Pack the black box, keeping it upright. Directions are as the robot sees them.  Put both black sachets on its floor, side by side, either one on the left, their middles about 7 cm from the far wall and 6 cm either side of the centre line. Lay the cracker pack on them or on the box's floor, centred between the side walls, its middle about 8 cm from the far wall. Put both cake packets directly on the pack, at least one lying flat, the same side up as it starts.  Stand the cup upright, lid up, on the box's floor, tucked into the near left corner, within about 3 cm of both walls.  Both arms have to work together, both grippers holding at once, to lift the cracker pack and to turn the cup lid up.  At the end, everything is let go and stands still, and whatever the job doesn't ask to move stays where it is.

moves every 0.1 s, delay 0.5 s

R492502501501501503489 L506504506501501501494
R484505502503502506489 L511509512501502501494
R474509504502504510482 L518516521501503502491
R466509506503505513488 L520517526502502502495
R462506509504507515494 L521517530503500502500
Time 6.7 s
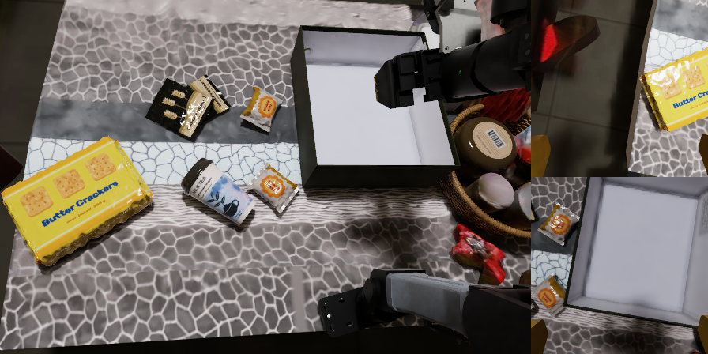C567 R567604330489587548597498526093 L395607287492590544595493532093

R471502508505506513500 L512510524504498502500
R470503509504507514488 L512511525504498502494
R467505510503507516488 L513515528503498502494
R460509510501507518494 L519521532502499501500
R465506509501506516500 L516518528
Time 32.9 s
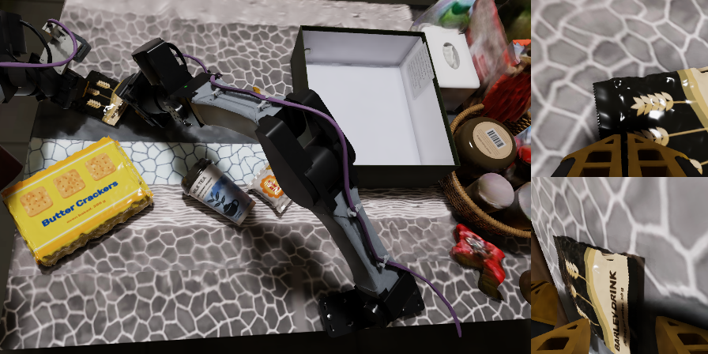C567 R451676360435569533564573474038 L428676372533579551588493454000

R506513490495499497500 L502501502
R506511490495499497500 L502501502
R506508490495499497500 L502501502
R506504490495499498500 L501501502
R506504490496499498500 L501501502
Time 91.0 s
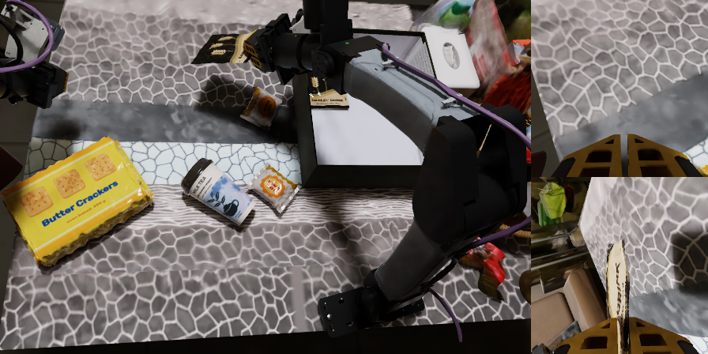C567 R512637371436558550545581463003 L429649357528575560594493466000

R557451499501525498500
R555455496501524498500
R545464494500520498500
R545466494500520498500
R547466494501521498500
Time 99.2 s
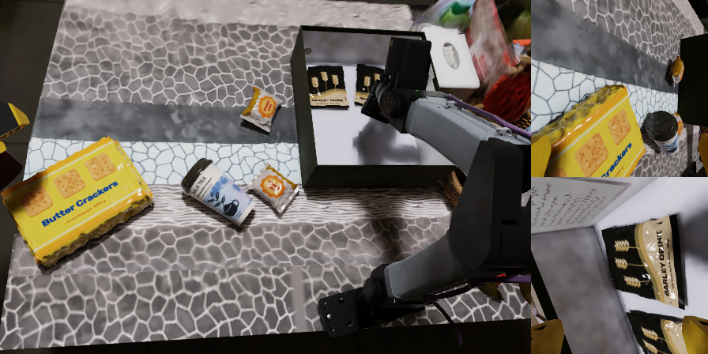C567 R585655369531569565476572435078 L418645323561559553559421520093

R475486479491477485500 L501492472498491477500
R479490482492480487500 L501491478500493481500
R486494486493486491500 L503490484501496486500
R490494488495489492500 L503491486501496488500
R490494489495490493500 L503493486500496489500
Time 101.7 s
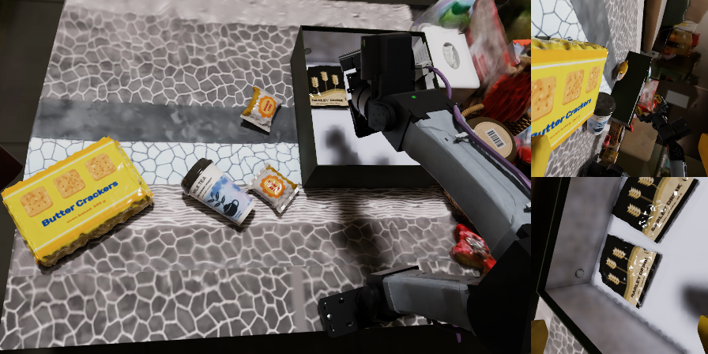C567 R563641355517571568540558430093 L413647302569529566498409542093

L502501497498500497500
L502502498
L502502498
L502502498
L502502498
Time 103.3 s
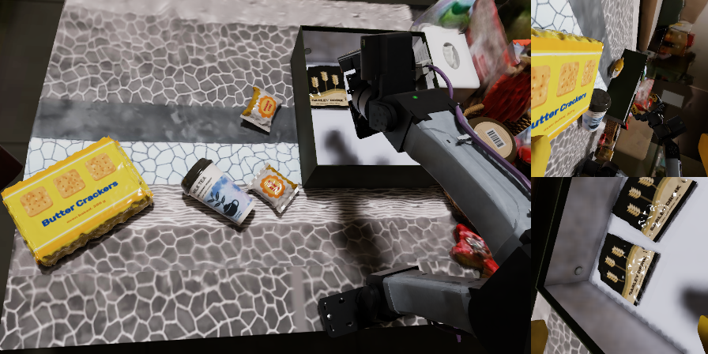C567 R562640354517571568542557430093 L414645300569527567495409542093

R475486482498481487500 L494520480495492478500
R474486480498479485500 L494521481495491476500
R476490478498479484500 L497516487496493479500
R477494478497479483500 L498510491498495483500
R477496477497479482500 L497500499502498492500
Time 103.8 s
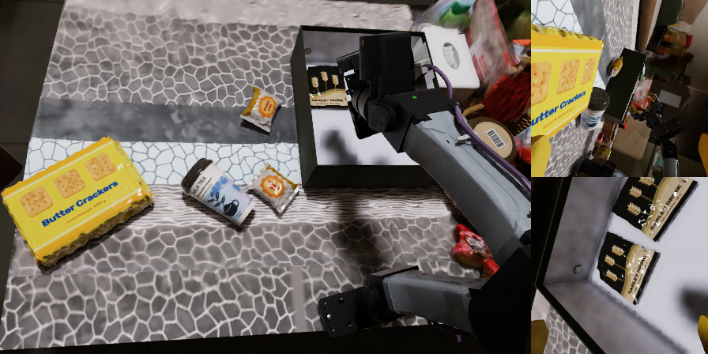C567 R560639353515571569548555432093 L413647298569524569488411543093

R476497478497479482500 L496495504504500499500
R476498478498479482500 L497496504503501501500
R477498479499479483500 L497497504
R477500479500479483500 L497498504
R477500479500479482500 L497498504
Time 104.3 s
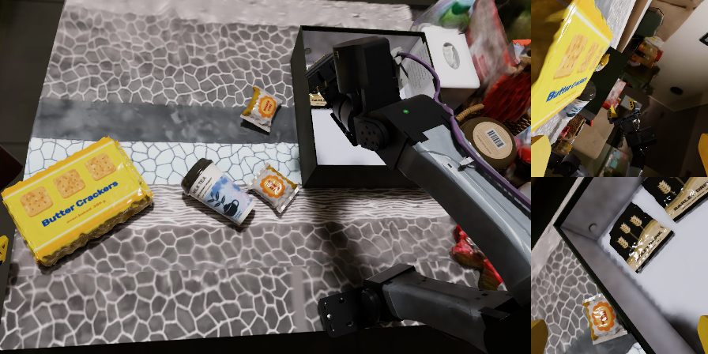C567 R547634344507570571575544450093 L413653291566512574463420547093

R476506480499480482500 L497498504
R475510480499480481500 L497498504
R475514482499480480500 L497498504
R473519483499480479500 L498499504
R473520484499480479500 L498500503
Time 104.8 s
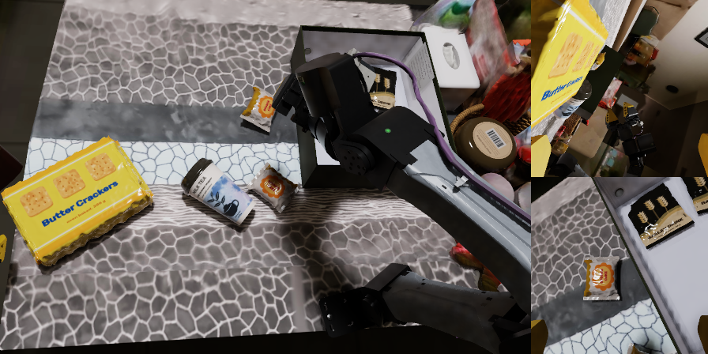C567 R536633336500570572592529473093 L413652291566511574463419546093

R472518485500480480500 L498500503
R471514486503479482500 L499500503
R469512487504479484500 L499500503
R468513487505479484500 L498500503
R465513489506480485500 L498500503
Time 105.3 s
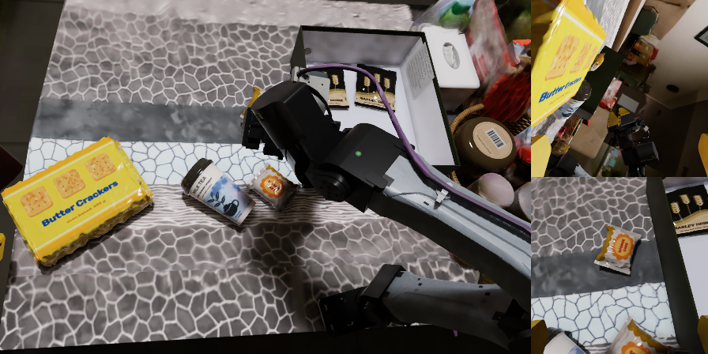C567 R523635326493570571600508502093 L412651291566511574463418545093

R464513489506480486500 L498500503
R464512490506480487500 L498500503
R464513490507479487500 L499500503
R464514489507479486500 L499500503
R463515489507479486500 L499500503
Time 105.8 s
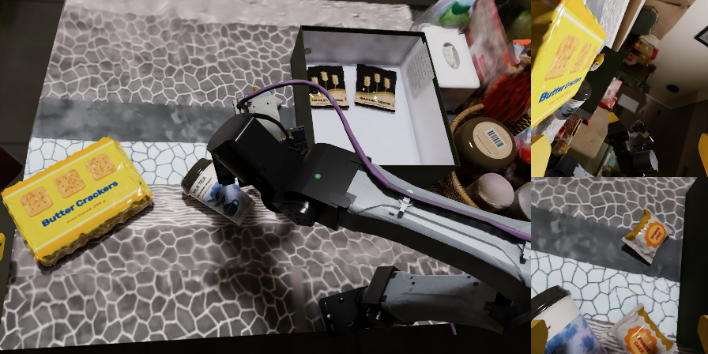C567 R510641317487571569593484534093 L412651291566511574463418545093

R462515489507479486500 L498500503
R463515490507479487500 L498500503
R463516490508479487500 L499500503
R463517490508479487500 L499500503
R462517489508478487500 L499500503
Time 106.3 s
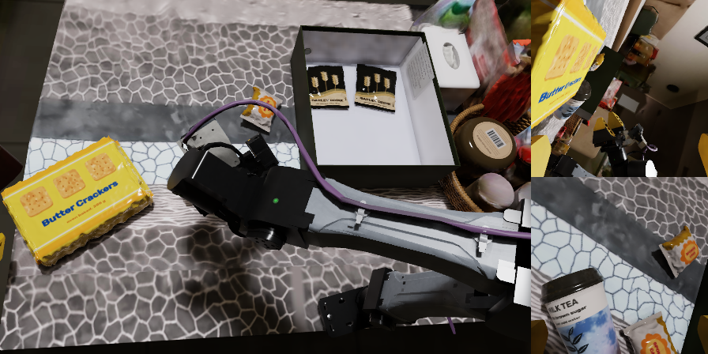C567 R498645310480570569574465557093 L412651291566511574463418545093

R461517489508478487500 L498500503
R461517489509478487500 L498500503
R460518490509478487500 L498500503
R461519490509478487500 L498500502
R461519490509478487500 L498500502
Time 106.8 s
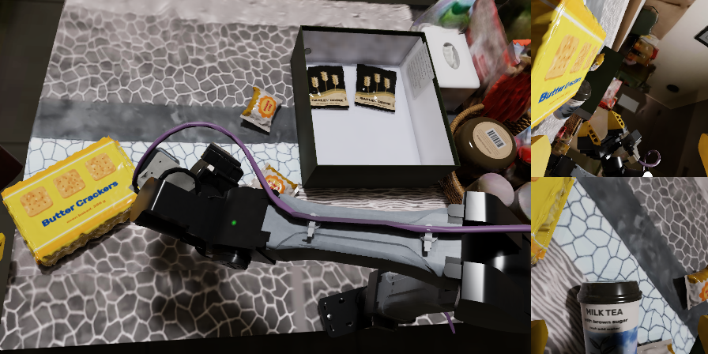C567 R488650304474569567550451571093 L412651291566511574463418545093

R460519489509478487500 L498500502
R460520489509477488500 L499500502
R460521488509477488500
R460522488509477487500
R460521488508477488500
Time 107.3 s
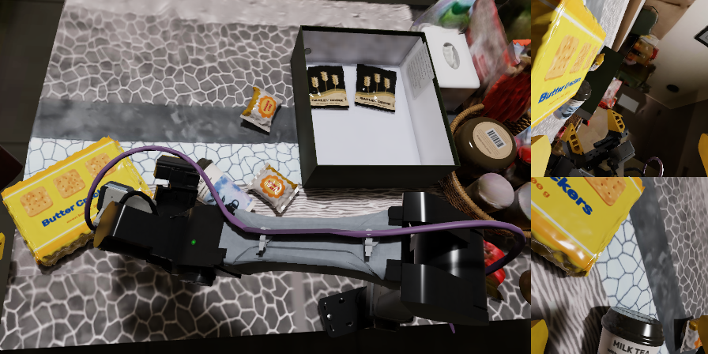C567 R474655299466568565515436575093 L412651292566511574464418545093

R469518491506483492500
R474519492505485493500
R476519492504486493500
R475520492503486494500
R479520492501489495500
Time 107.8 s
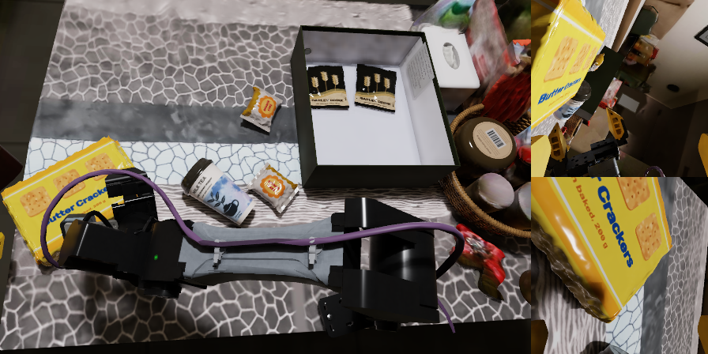C567 R462659295461567563486428568093 L412651292566511574464418544093

R482519492500490496500
R483519492500491497500
R485519492499492498500
R490519494498494498500
R495517497497497498500
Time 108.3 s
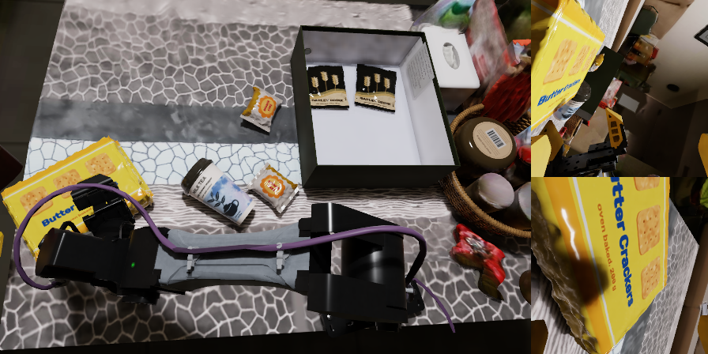C567 R455661294457566562466425556093 L412651292566511574464418544093

R498515498497498499500
R499515498496499499500
R499516498496499499500
R499516498496499499500
R499516498496499499500
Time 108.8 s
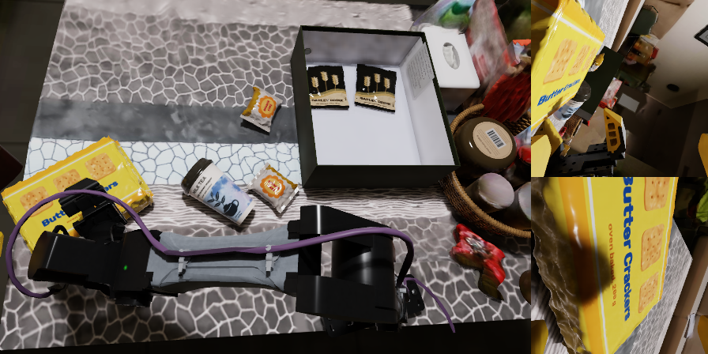C567 R452661293456566561459424551093 L412651292566511574464418544093

R499516498496499499500
R499515498496499499500
R499515499497499499500
R499514500
R500514501
R500513501
R500513501
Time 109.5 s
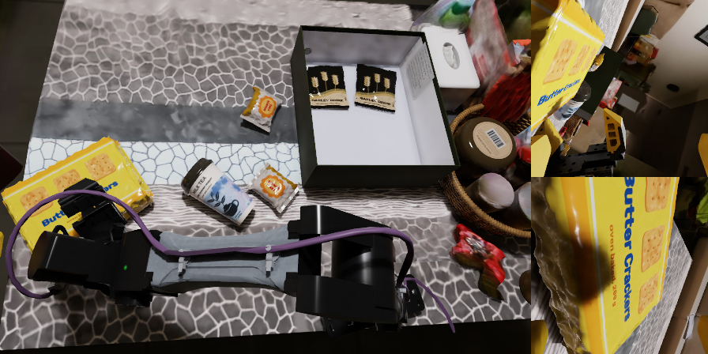C567 R452662293455566560459425551093 L412651292566511574464418544093

R500513501
R500513501
R500513501
R500513501
R500511501
R500507500
R501504500
R501503500
R501503501
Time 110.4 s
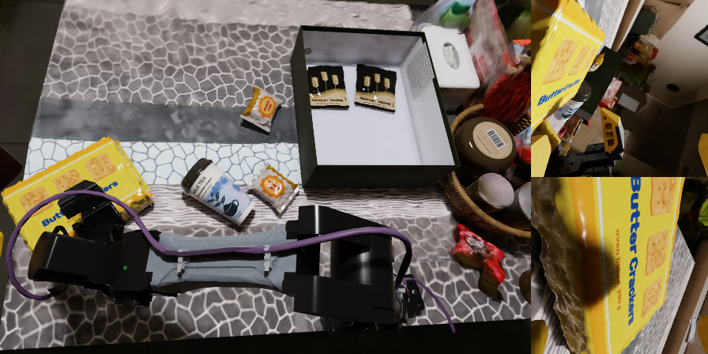C567 R452663292455567559458426552093 L412651292566511574464418544093

R502503501
R502503500
R502503500
R502503500
R502503501
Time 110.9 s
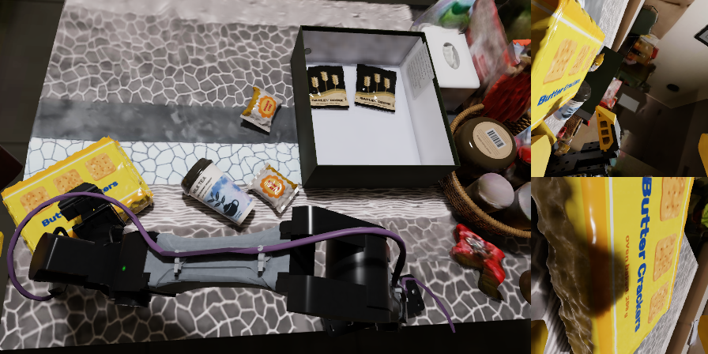C567 R451664292455567558458426552093 L412651292566511574464418544093

R502503501
R502503501
R496509506499501501500
R489515511
R489521513
R490519513
R493512509
R495510505500500503500
R500517503
R506525503500500498500
R508528503500500497500
R511533502499500495500
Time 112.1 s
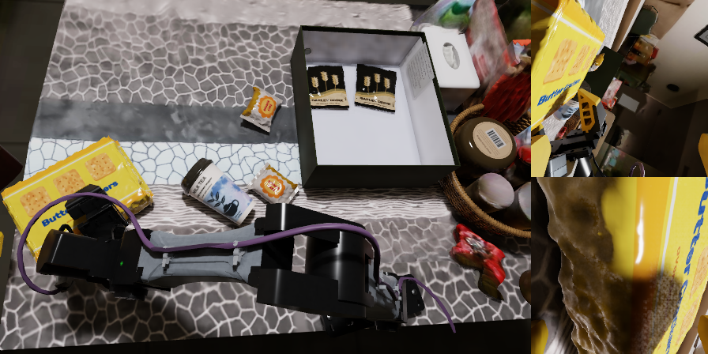C567 R450673295457569558456428554093 L412651292566511574464418544093

R510526501499500494500
R510520499499500494500
R511514499498501493500
R511508499498501493500
R511508499498501493500
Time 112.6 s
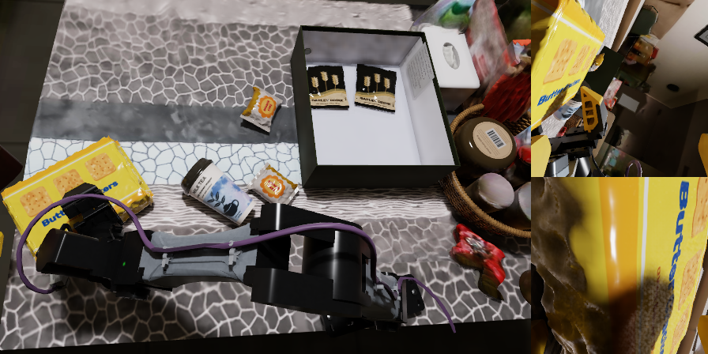C567 R447673295451564559461424552093 L412651292566511574464418544093

R511508499498501493500
R511508499498501493500
R511508499498501493500
R510508499498500494500
R509507499499500494500
R508507499499500495500
R508507500499500495500
R508506500499500496500
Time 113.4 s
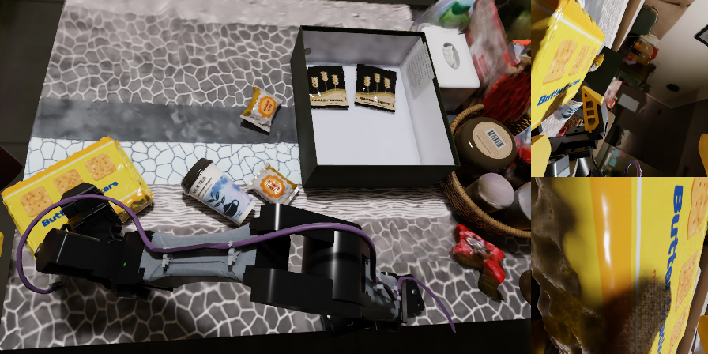C567 R447673295451564559461424552093 L412651292566511574464418544093

R508506500499500496500
R508506500499500495500
R508506500499500496500
R508506500499500496500
R508506500499500496500
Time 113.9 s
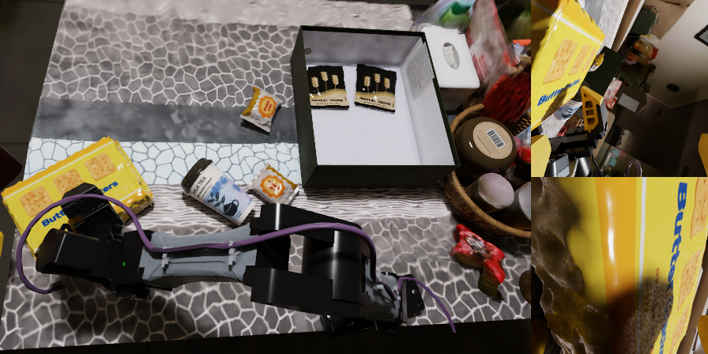C567 R447673295452565559461424552093 L412651292566511574464418544093

R508506500499500496500
R508506500499500496500
R504509504499500496500
R500512509499500496500
R496512514499500496500
R493512518500500496500
R492510520501500497500
R492509521501500497500
R494507518501500497500
R496506515
R498504511501500498493
R499502509502500498493
R499501509502500499486
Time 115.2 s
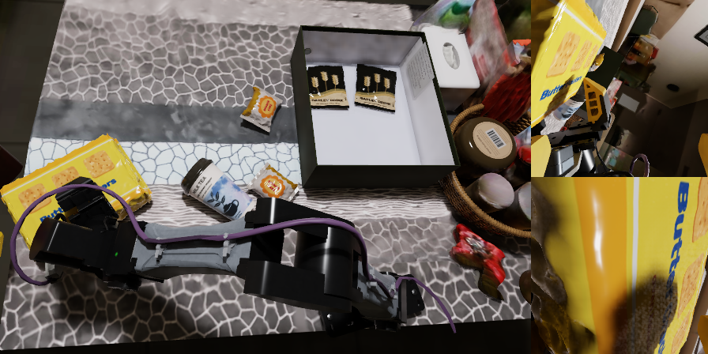C567 R445673298453567557459426553093 L412651292566511574464418544093

R499498508503501500486
R498495507503501501486
R498493506503501501486
R498492506503501501486 L505502502499501502500
R499490505503501501486 L509503503499502505500
